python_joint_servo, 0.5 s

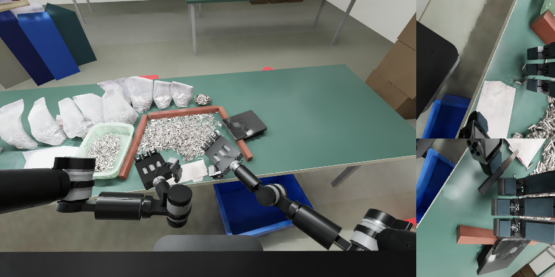R joints 115 -77 -126 -54 60 -10 -68, 524 -54 42, 17 -36 -92, -98 -1 -18, 10, tips -111 -72 125, -93 -90 114, -64 -102 117, -43 -122 111. L joints -123 -86 -7 67 35 -115 72, 457 174 45, -12 -19 -97, 33 92 -22, 105, tips -112 47 142, -152 164 132, -128 187 132, -101 204 124. Torso joints 13. Base. Camera 43 0 808, 63 0 -77, 0 -100 0
right.servo_j([2.015, -1.342, -2.203, -0.949, 1.046, -0.177, -1.191])
right.gripper.move(0.010)
right.move_thumb(-0.111, -0.072, 0.125)
right.move_index(-0.093, -0.090, 0.114)
right.move_middle(-0.064, -0.102, 0.117)
right.move_ring(-0.043, -0.122, 0.111)
left.servo_j([-2.142, -1.502, -0.125, 1.168, 0.612, -2.013, 1.265])
left.gripper.move(0.105)
left.move_thumb(-0.112, 0.047, 0.142)
left.move_index(-0.152, 0.164, 0.132)
left.move_middle(-0.128, 0.187, 0.132)
left.move_ring(-0.101, 0.204, 0.124)
torso.move(0.013)
base.move(0.000, 0.000, 0.000)

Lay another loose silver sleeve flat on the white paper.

right.gripper.move(0.009)
right.move_ring(-0.043, -0.122, 0.112)
left.servo_j([-2.130, -1.540, -0.126, 1.141, 0.620, -2.021, 1.263])
left.move_thumb(-0.111, 0.048, 0.142)
left.move_middle(-0.128, 0.187, 0.131)
left.move_ring(-0.101, 0.205, 0.124)
